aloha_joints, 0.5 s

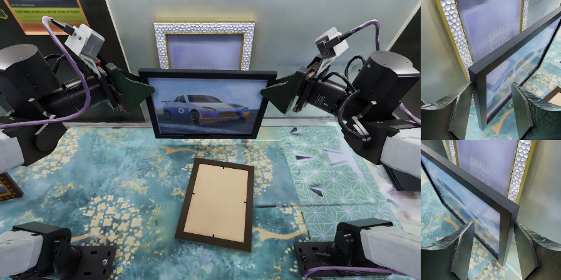R joints 7 61 32 29 -39 3, 324 -162 252, 70 72 -1, 71 -70 -6, 52. L joints -12 60 34 27 35 -1, 322 144 263, 68 -73 0, -73 -68 1, 51. Camera -79 -3 548, 63 -2 -78, -2 -100 1
[-0.202, 1.054, 0.590, 0.468, 0.618, -0.011, 0.59, 0.115, 1.060, 0.556, 0.497, -0.681, 0.055, 0.59]

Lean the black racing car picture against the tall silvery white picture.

[-0.214, 1.103, 0.625, 0.565, 0.699, -0.033, 0.58, 0.150, 1.100, 0.591, 0.577, -0.727, 0.072, 0.57]
